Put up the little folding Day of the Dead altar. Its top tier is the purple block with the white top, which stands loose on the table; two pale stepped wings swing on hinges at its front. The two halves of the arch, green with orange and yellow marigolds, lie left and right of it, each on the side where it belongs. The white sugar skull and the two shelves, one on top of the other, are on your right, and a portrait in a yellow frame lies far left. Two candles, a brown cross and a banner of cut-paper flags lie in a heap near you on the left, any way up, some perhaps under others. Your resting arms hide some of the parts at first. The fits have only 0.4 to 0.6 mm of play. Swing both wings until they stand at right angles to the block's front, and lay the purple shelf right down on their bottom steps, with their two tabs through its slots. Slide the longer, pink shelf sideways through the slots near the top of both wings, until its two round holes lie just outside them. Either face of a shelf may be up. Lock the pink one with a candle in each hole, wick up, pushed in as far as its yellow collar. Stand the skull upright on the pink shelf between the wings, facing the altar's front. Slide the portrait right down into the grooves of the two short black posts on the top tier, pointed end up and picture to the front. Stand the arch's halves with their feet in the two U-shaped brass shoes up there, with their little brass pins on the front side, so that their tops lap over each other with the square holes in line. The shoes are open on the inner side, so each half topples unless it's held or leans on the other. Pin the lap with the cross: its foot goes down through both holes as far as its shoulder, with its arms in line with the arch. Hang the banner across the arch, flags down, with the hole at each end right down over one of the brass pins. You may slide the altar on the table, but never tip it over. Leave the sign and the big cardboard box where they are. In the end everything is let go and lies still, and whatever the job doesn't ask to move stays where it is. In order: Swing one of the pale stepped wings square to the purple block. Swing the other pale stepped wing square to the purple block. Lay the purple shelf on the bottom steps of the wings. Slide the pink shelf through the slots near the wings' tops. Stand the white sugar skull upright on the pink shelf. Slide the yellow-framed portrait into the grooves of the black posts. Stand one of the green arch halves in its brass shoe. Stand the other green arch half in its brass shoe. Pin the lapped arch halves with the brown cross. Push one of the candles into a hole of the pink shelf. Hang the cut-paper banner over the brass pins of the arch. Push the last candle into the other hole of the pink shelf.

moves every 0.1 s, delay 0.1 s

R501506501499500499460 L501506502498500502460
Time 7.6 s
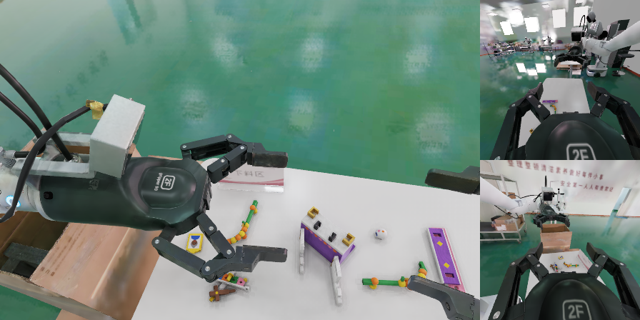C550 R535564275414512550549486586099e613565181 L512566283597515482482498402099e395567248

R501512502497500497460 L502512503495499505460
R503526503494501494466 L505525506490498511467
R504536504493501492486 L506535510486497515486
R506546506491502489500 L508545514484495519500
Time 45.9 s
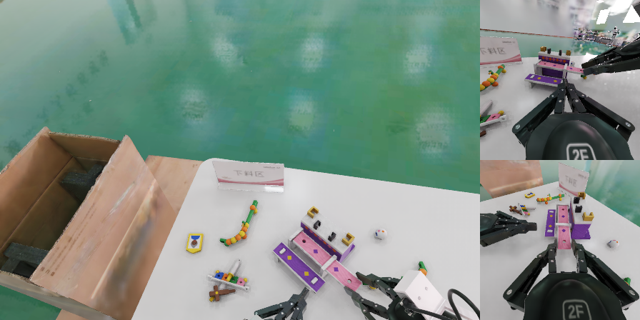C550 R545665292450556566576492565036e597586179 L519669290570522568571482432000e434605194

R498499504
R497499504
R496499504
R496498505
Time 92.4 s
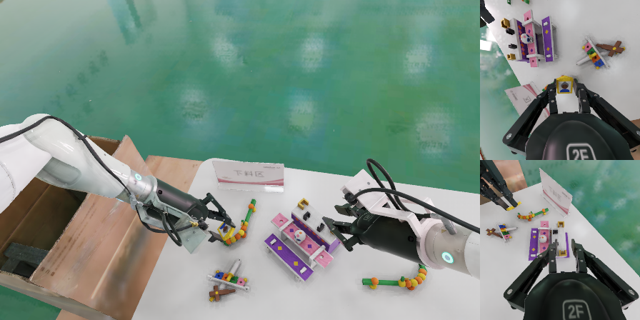C550 R539646322466570563577482561034e599542224 L481661325547588507433541438039e419552272

R526507513505496505500e506569462 L536483499488475475490
R520505509504496506500e500558469 L519491500493485486490
R525509509507495507500e489560474 L519491500493485486490
R524511509507496506500e480555483 L530485503490478479490
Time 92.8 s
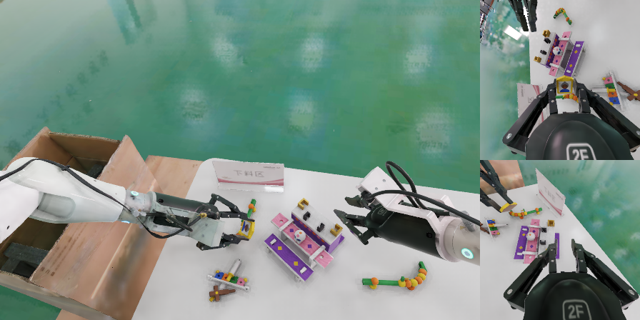C550 R547648327463566566573477564034e601558216 L493655324568573512466545417039e411561264

R519513508506497506500e468556488 L534485499488475476490
R508511501502500504500e468545493 L532486499488475476490
R503510497e479526496 L517492500492484486490
R503510494e492511497 L502502499496494496490
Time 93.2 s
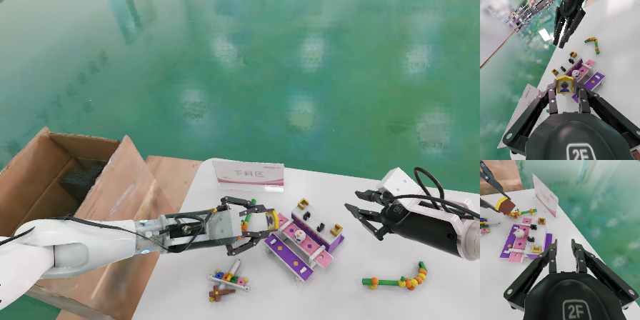C550 R553651330459560569573476564034e592575213 L507650322582551526509534406039e404570254

R500504497 L497500504
L499500502
hold
hold
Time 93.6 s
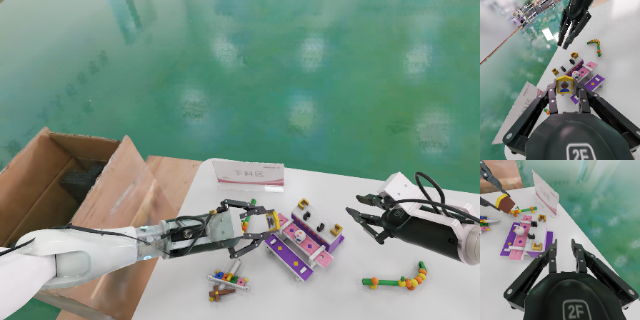C550 R553651330459560569573476564034e591577212 L506650323581551527510534407039e403572252

hold
hold
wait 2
L504498500499498498490
L507497500498496496490
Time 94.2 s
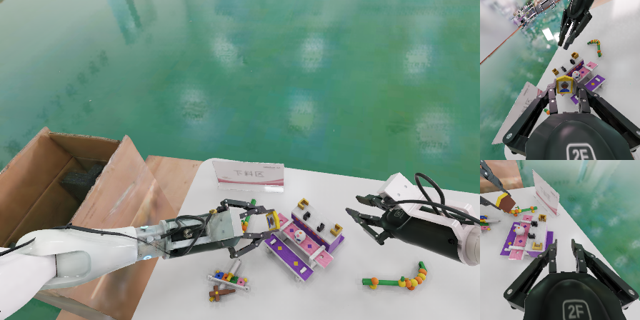C550 R553651330459560568573476565034e590577212 L506649324582551528511534406039e403572251

L515494499496490490490
L520491500494486486490
L527490496490482482490
L529488499489479480490
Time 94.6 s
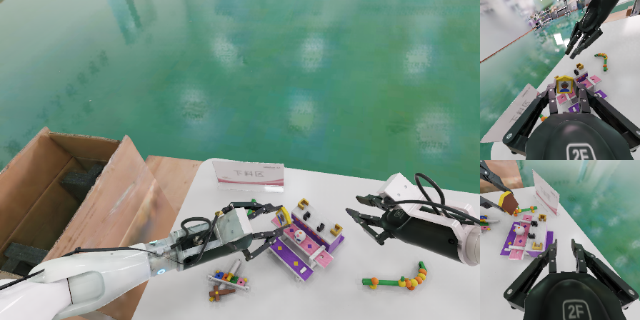C550 R553652330459560568573476565034e590577212 L513646324584540538530524408039e404580243

L532491497489479479490
L532494498489479479490
L525502500492487486490
L518510502496495494490
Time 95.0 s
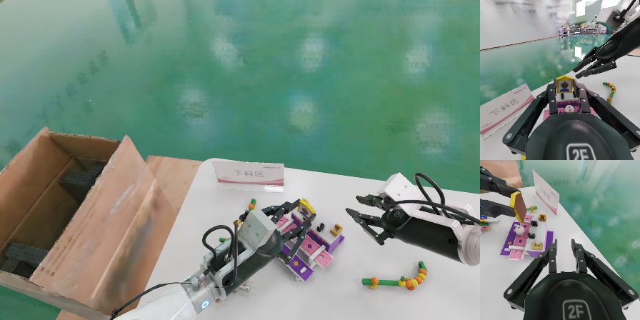C550 R553652330459560568573476565034e590577212 L524642323579524557558500419039e414597226

L507508507
L507500505
L504499502
L503499500
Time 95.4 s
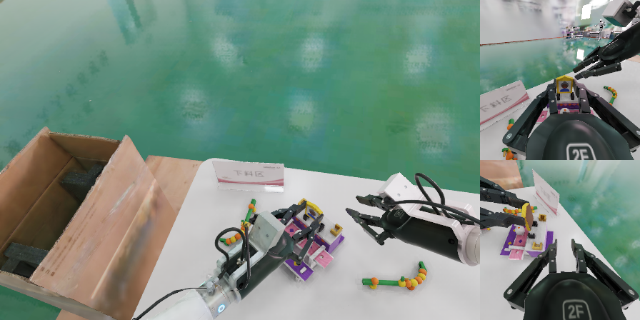C550 R553652330459560568573476565034e590577212 L528646325578523559561496421039e421600224

L502499500
hold
L501498500
L501498500
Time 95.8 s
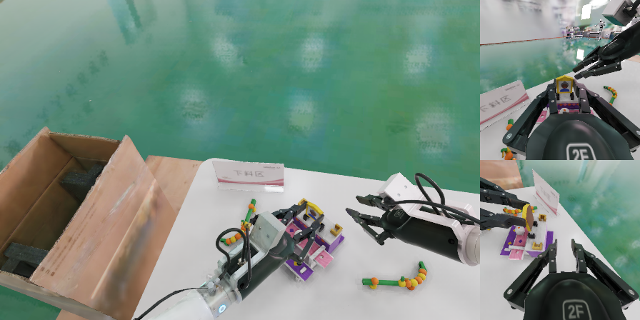C550 R553652330459560568573476565034e590577212 L528646325578523559561496421039e421600224

hold
hold
hold
L500501500
L500503500499501500490
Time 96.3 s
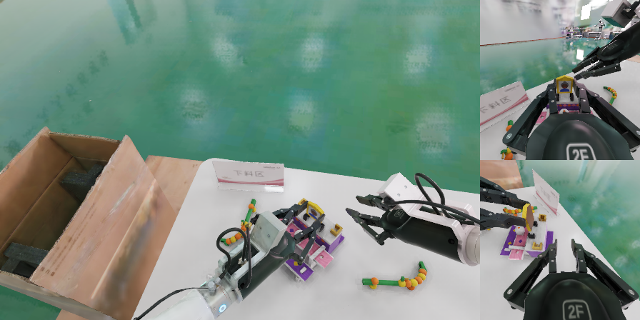C550 R553652330459560568573476565034e590577212 L528646325578523558561496421039e421600224

L501504500
L500504501
L500504500
L501504499
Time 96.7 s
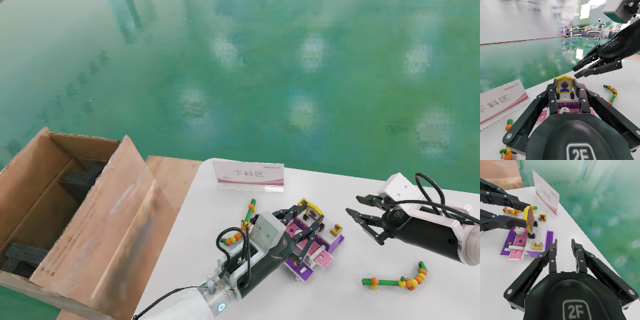C550 R553652330459560568573476565034e590577212 L528648325578523558560496420039e421600225

L501503500
L502502500
L502501500
L501502499
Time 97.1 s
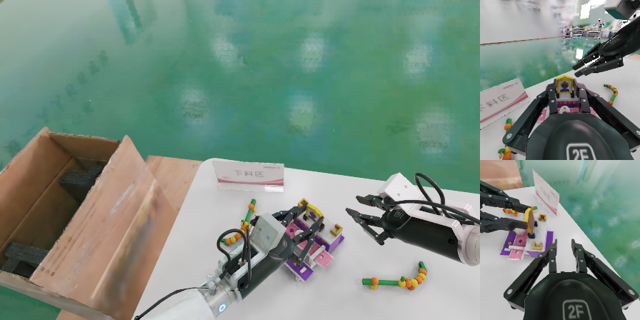C550 R553652330459560568573476565034e590577212 L528649325578523558560496420039e422600226

L501503499
L501503500
L500503500
hold
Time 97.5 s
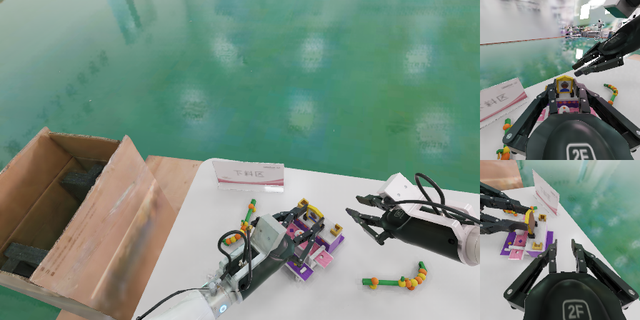C550 R553652330459560568573476565034e590577212 L528649325578523558560496420039e423600226

hold
hold
L500503500
L500505500
L500506500
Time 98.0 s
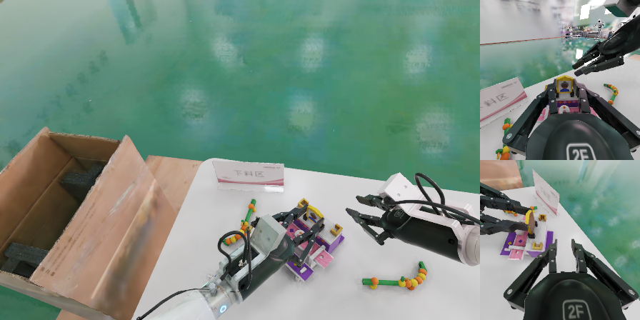C550 R553652330459560568573476565034e590577212 L528650325578523558560496420039e424600226

L500506500
L500506500
L500506500
L500504500500500501514
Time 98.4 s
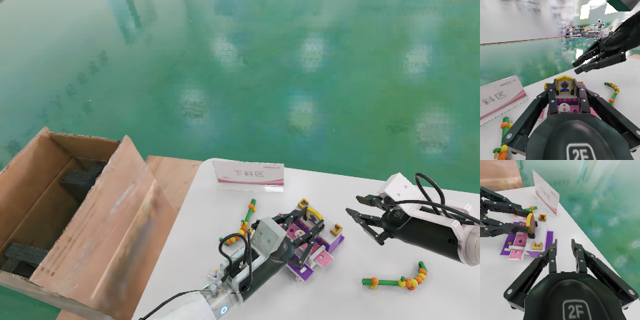C550 R553652330459560568573476565034e590577212 L528652325579523558560496420039e425601227

L500502500500500501512
L500501500500500501510
hold
hold
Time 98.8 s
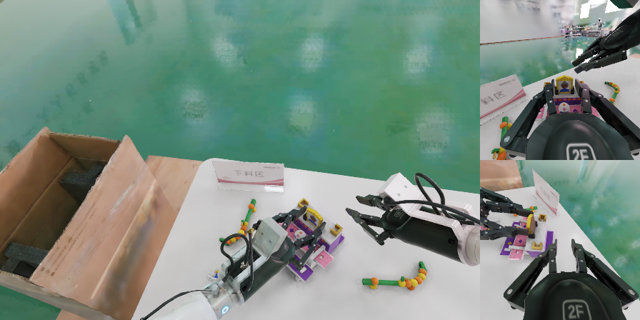C550 R553652330459560568573476565034e590577212 L528653325578523557560496420050e426601227

hold
hold
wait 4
R501501497499503503521 L495499496
R502502495498505506521 L490498491
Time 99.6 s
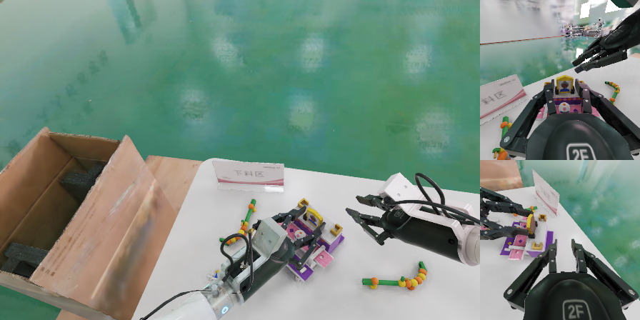C550 R553652329459560569573477564037e590578211 L528652325578524558560496420050e424600227

R506504488495511512515 L481495488504504504506
R508505484493517518500 L474491488509508508506
R510509477491520522500 L474487498517514515500
R511509475490522526500 L481487505523519520500
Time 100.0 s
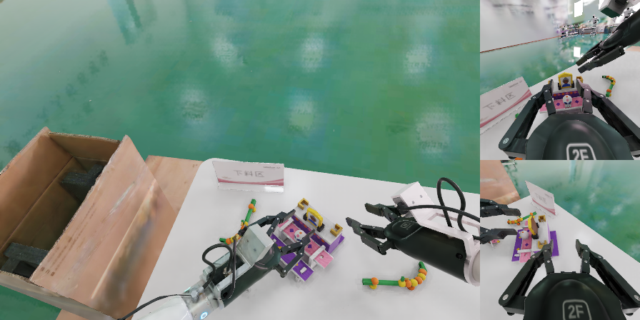C550 R555654324459557571587499550054e592582203 L521650321581525553553509415055e416597228

R512509475490523526500 L483486514525520522500
R512509474490524526500 L484489513524520523500
R511508475490524526500 L485495511523520524500
R512509475490524527500 L485498511522520524500
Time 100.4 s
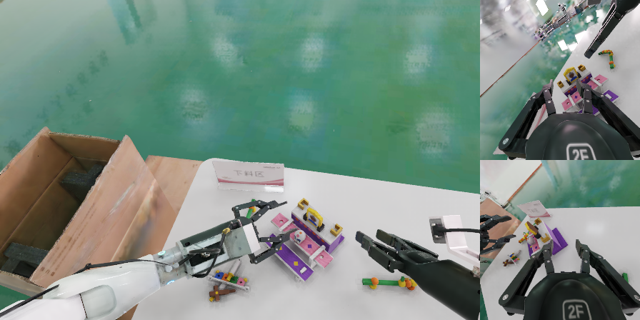C550 R559658313463553577590540516055e592589186 L514646324585536539518550415055e409585243

R511509475490523526500 L485500511521520525500
R511509474490523526500 L486501512521520525500
R511508474490523526500 L486502512521520525500
R511509474489524527500 L486503510520521525500
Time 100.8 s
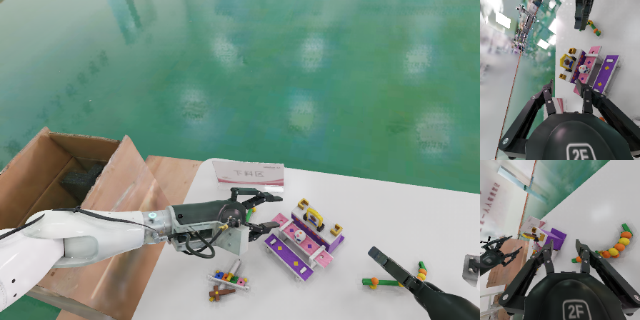C550 R563663302470551581567572480055e590592171 L509646328579555529474572435055e407571256

R511509475490524526500 L486504511520521525500
R510510474490523525500 L487504511520521526500
R508510476490520523500 L488506511519521527500
R508507479492518520500 L488505512518521526500
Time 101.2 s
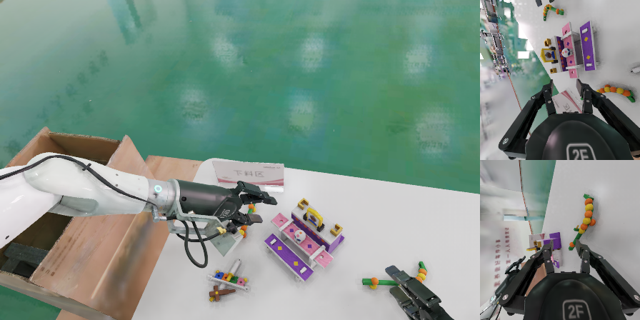C550 R567667291478553582524585452055e589591159 L504650331563574525433568470055e410557266

R506504486495512514500 L487508513517521527500
R503504490496507509500 L487511512517520528500
R502500497498504504500 L487516513518518529500e531476518
L485520514518517530500e539482517
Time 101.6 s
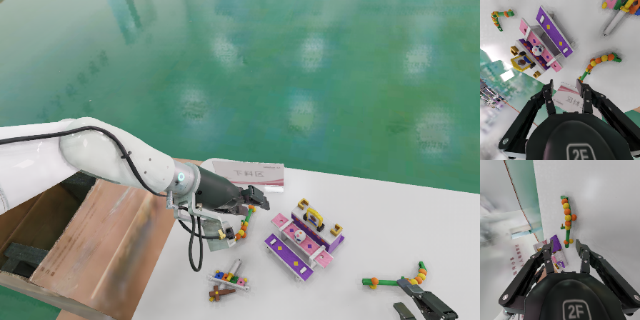C550 R569670286481555581500583444055e590589154 L498655334538587530408538505055e420545274

R499498501 L486523514517515529500
L489522514515513525500
L494517508511510518500
L495512504507505511500
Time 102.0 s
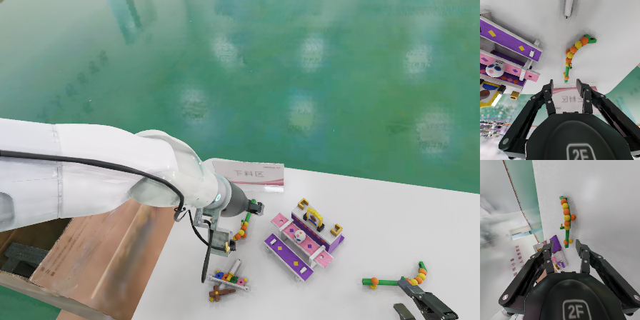C550 R569670286481555581499583444055e591589154 L493665340510588547404497527055e436541279

L498506501503502506500
L498502500
Le498503499
Le497503499
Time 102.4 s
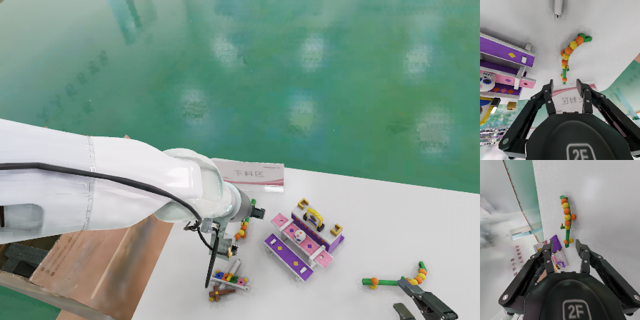C550 R569670286481555581499583444055e591589154 L493667340507587549405491529055e441543279

hold
hold
hold
hold
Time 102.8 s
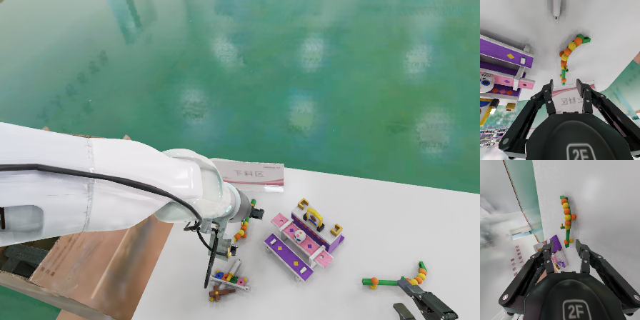C550 R569670286481555581499583444055e591589154 L492667340507587549405491529055e441544279

hold
hold
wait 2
R499509506500499500475 L499512502499500500475
R498517513499499499475 L498523504499500500475
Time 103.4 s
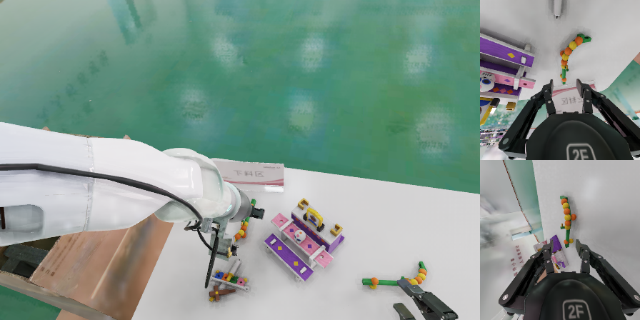C550 R569671286481555581500583444048e590590156 L492668341507587549405491529049e441545279

R497519516498500499482 L500528502498499499482
R495517516498500500495 L502526502498499499495
R497512512 L503519503
R497507509 L504514501
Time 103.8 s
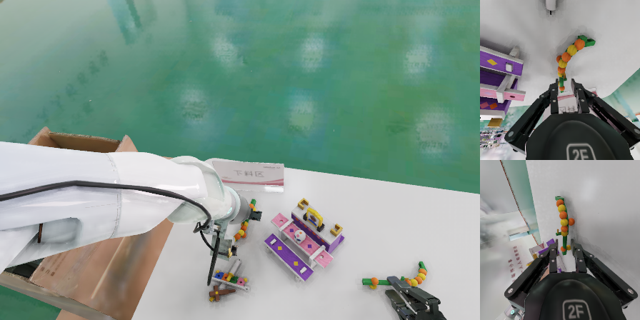C550 R568676292481557580500582442030e588593162 L491677343506587548404492527031e444551278

R498504504 L504507500
R499502501 L503502498
R500501500500500499469 L502500499500501500469
R500501500500500499469 L501500500500501500469e498504499
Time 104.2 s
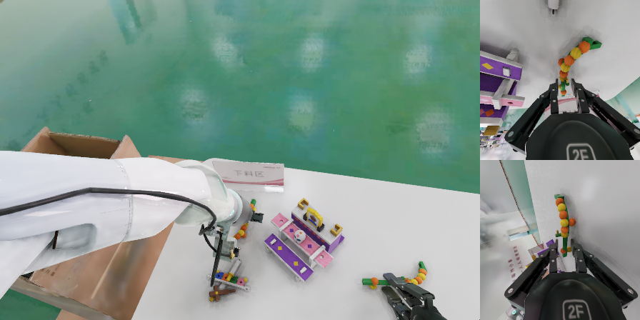C550 R568678294481557580500582442025e587594164 L492679343506588548404492527025e445553277

R499501500500500500481 L501500500500500500481e498504499
R499501500500500500490 L498502499500499500491
R500501499500500500490 L499501499500500500491
R500501499500500500490 L501500500500501500491
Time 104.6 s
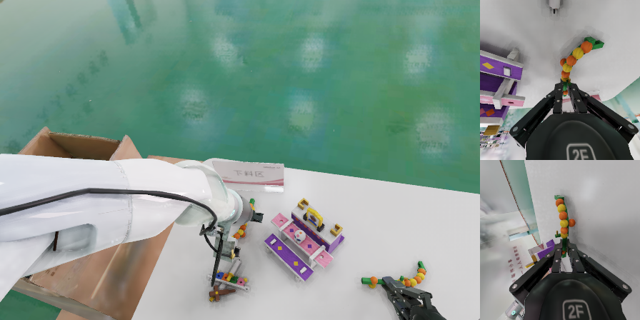C550 R567678294481557580500582442010e587594165 L492679343506588548404492527010e445554277

hold
hold
hold
hold
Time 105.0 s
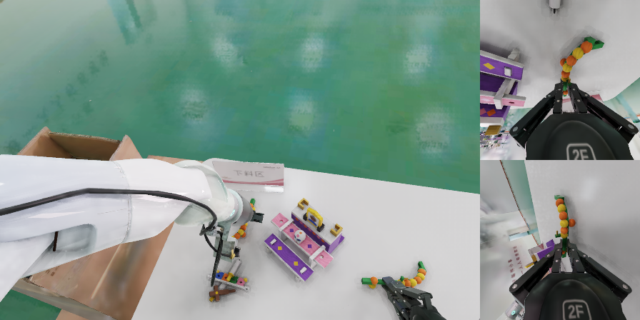C550 R567678294481557580500582442010e587593164 L492679343507588548404492528010e445554277

hold
R500494500 L499495500
R500488500 L499489500
R500474502500503507490 L503478501497495496491
R500464504500506514490 L507470502494490492491
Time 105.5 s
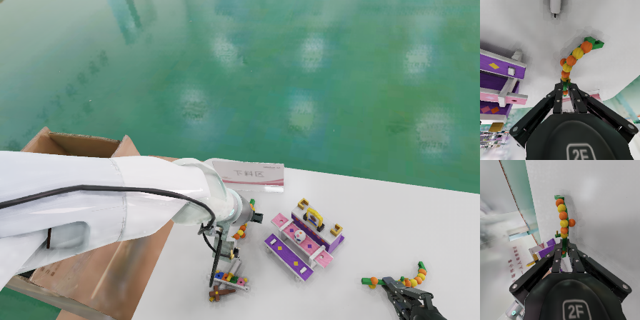C550 R567673293480556580495581442010e591591164 L492676342507589546404494526011e443552277

R498464505498509523490 L512473502489483486491
R496468505497512531490 L514480500485478483491
R494470505496513533490 L516483497484475481491
R494471505495513533490 L520484495484476481491
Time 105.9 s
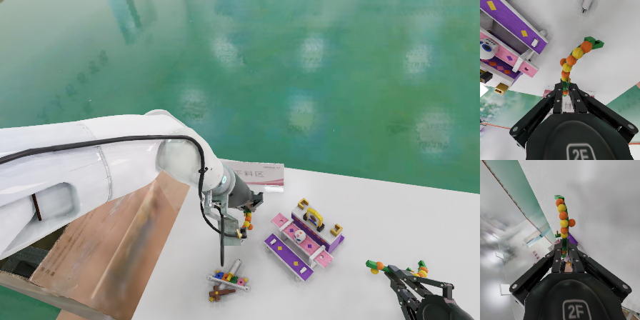C550 R565662295473550582460571443010e597586163 L496667343514593534401514502011e442549278

R495472506494512533490 L518486495485477481491
R493473506494512533490 L519486494486477481491
R494477505493512532490 L518486494487477481491
R493479504492512532490 L516485496487476481491
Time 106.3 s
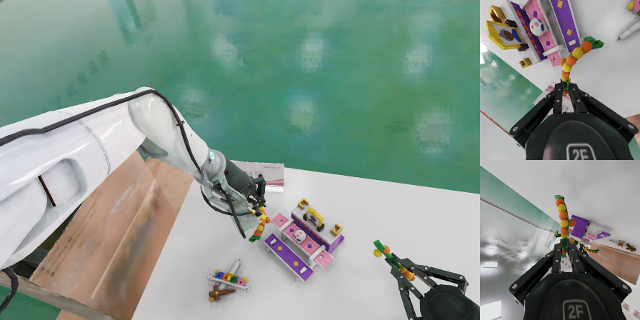C550 R563652297466543584422537450010e600583163 L502661342530593521414536465011e442551278

R493480505492511532490 L514485497486476481491
R493482505492510532490 L514485498486476481491
R494485505490510532490 L515485498486477481491
R495486505489511532490e500501501 L514486498485478481491
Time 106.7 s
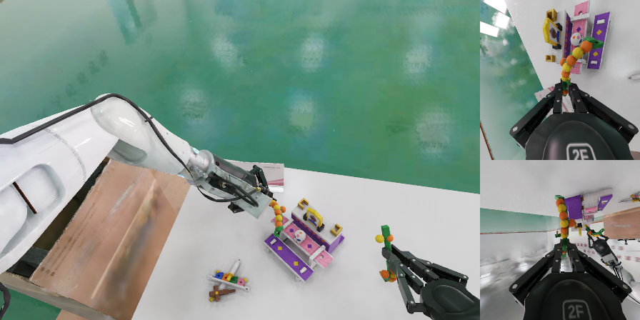C550 R559645299461535585408484465010e602580165 L509654340550585516448545427011e435555275

R495486505489511532490e497503499 L513486499484478481491
R492486504489511532490 L514485498484478480491
R491487504489510532490 L514485499484479480491
R493488505489510532490 L512487501484480481491
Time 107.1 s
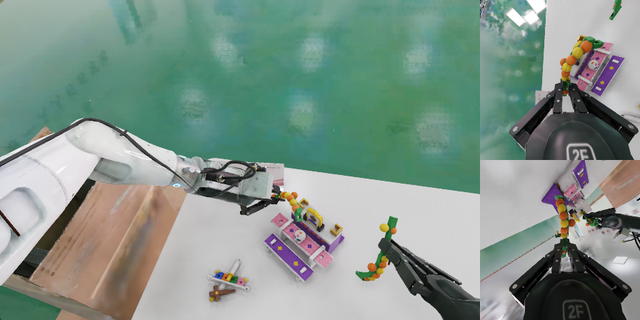C550 R557640300460530586420443483010e603580166 L513649339566574515481536409011e429560272

R495489505489510531490 L513486501483480480491
R494490504488510531490 L514485500483480480491e482524480
R493491504487510532490 L513487500483479481491
R492490504488509531490 L513488500484479482491
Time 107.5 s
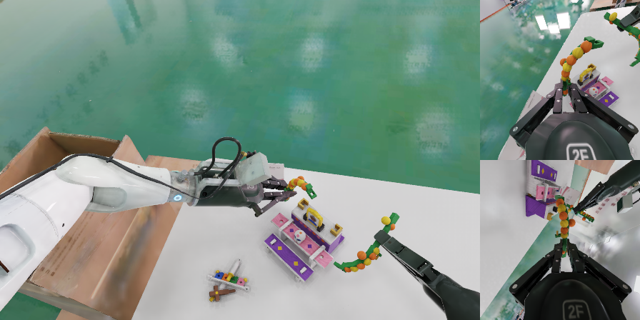C550 R554636302460526588460409509010e603580167 L520643339581555521520508402011e422570265

R492491505488509531490 L513496500489485488491
R492491505488509531490 L514502501495492493491
R493491505488509530490 L512502502498496497491
R492492505487509530490 L510502500
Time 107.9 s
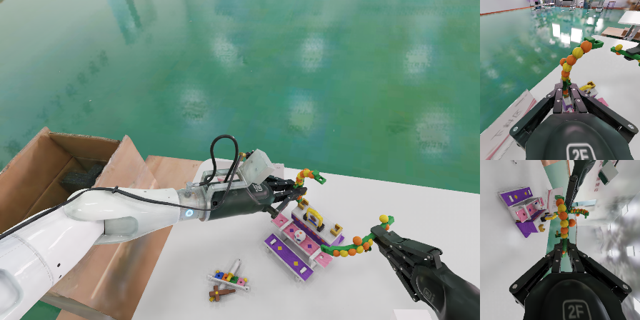C550 R552633303461524589502404527010e603580168 L524643338583548527534494406011e418576259

R492495505487509531490 L505500501
R492497505487509531490 L502500501
R493501504486509531490
R494503504486510530490
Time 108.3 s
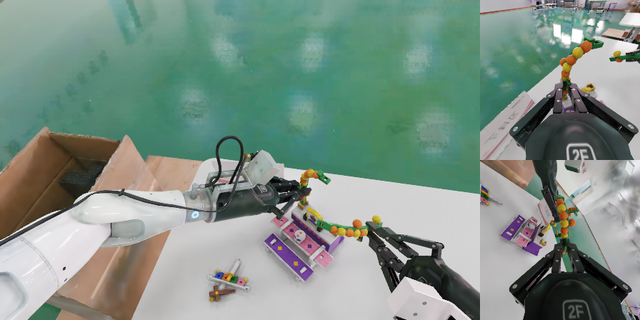C550 R549632305463524590554427542010e601582169 L526644338583548528535493407011e419576259

R493506505486510530490 L502498500
R492507504486510531490 L502498500
R493509504486510530490
R493510504486511530490
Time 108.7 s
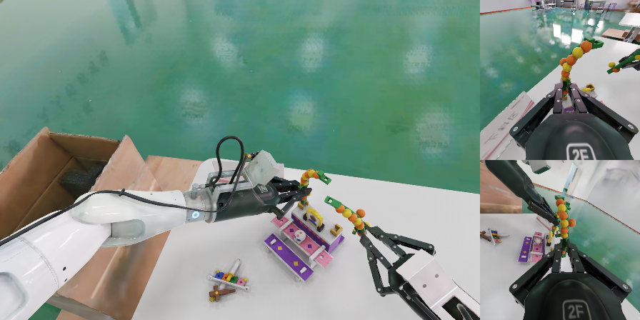C550 R547634307465525590582462543010e598585170 L526643338583548527535494406011e419576259

R497510509490508523490
R500511513494505515490
R502506512498502507490
R499502508
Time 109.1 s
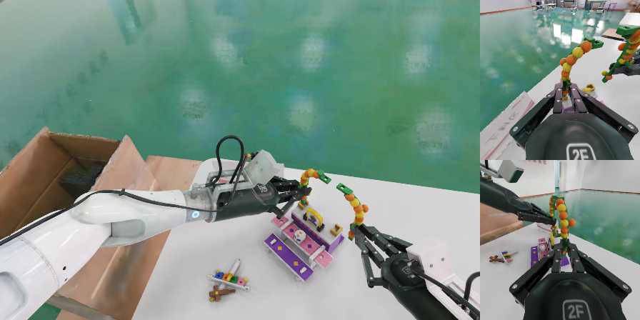C550 R547639311466526590593494536010e594589173 L526643338583548528535494406011e419576259

R500500504
R499498502e497503499
R498498501e497503498
hold
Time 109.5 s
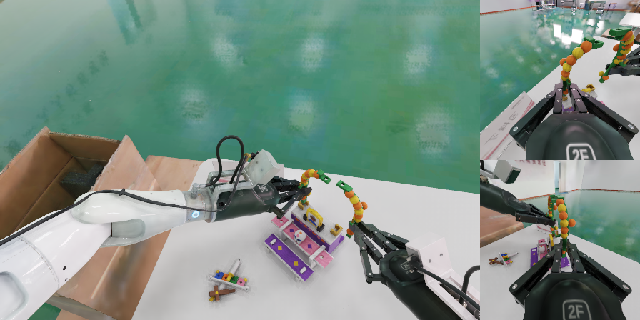C550 R547640312466526590593495536010e593589174 L526643338583548528535494406011e419576259

R499498500
hold
hold
hold
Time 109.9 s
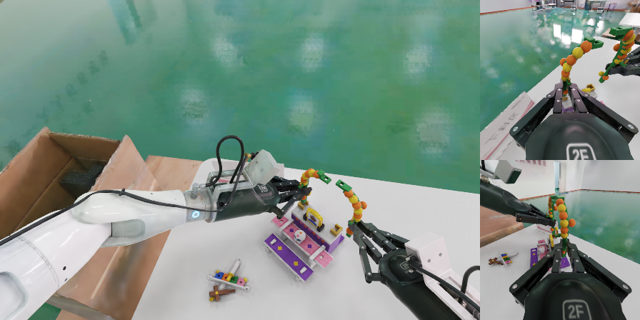C550 R547639312466526590593494537010e593590174 L526643338583548528535494406011e419576259

hold
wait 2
L500501499
L501503498501500500491
L501504498
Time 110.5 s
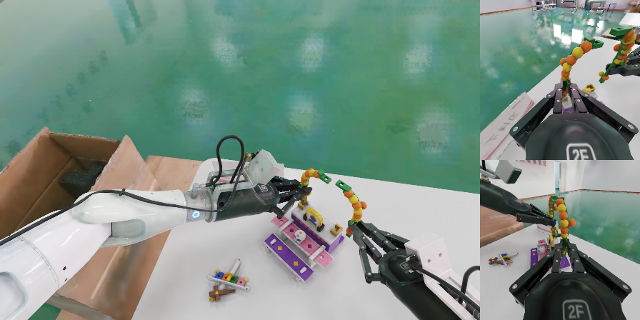C550 R547639312466526590593494537010e593590174 L526643338583548528535494406011e419577259

L500506498
L500504500
L500504499
L501503499
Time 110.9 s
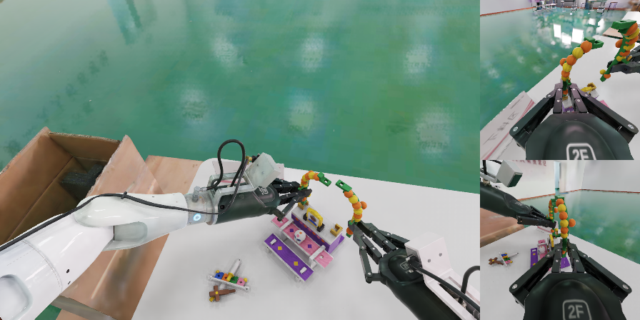C550 R547639312466526590593494537010e593590174 L526645338583548528535495406011e420578258

L500503499
L500503498
L500504498
L500503499
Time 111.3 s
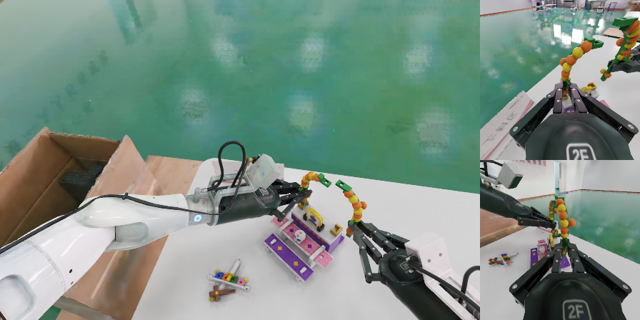C550 R547639312466526590593494537010e593590174 L526646338583548528535495406011e420578258

L500502499
hold
hold
hold
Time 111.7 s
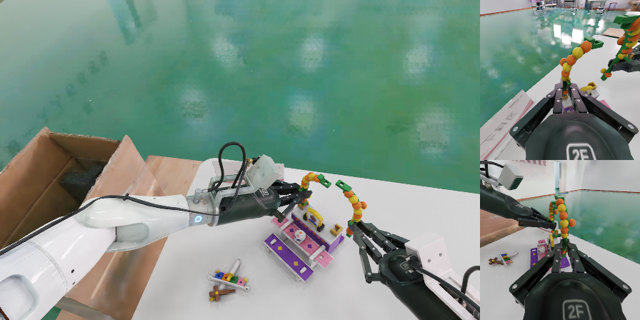C550 R547639312466526590593494537010e593590174 L526646338583548528535495406011e421578258

L500503499
L499505500
L499506500
L499506500
L499504500
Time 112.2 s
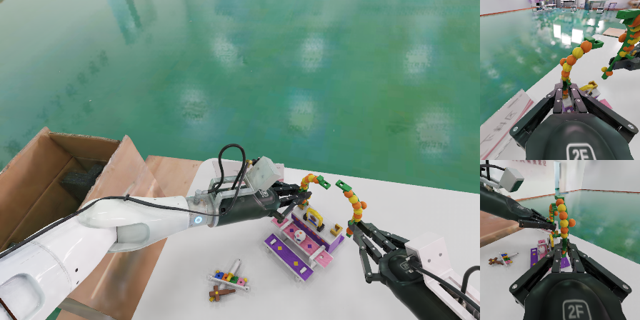C550 R547639312466526590593494537010e593590174 L526648338583548528534495406011e422579258

L500502500
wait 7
R498501502
R497502504
R495502505
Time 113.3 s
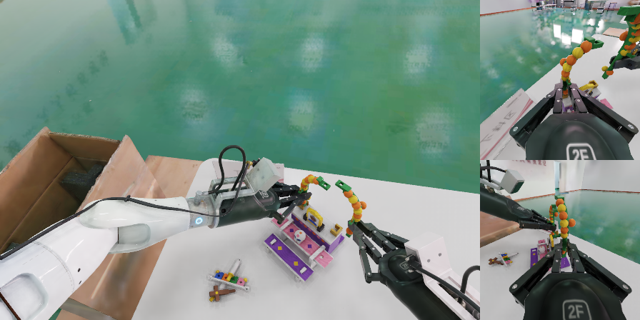C550 R546639313466526590593494537010e592590175 L526648338583548528535495406011e423579258

R495502505
R494503505501500500490e487509501
R495503505e485511500
R494503504
